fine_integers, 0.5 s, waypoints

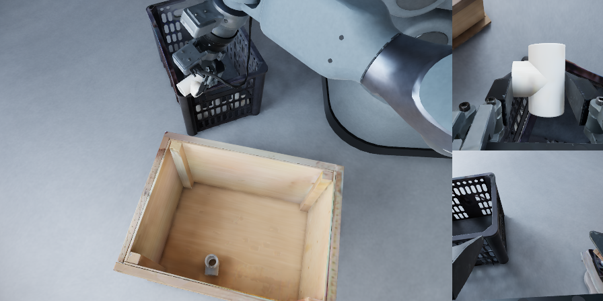R 302 -332 398, 79 21 -57, 27 -96 2, 101. L 423 259 302, 38 1 -93, 67 -69 27, 46. Camera 306 713 862, 5 -45 -89, -100 -6 -2
30196,-33172,39801,-26636,-3801,-13945,10140,42335,25935,30157,27059,11663,5343,4613

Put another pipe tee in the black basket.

30196,-33172,39801,-26636,-3801,-13945,10140,42857,13650,23754,28160,8284,5184,3590
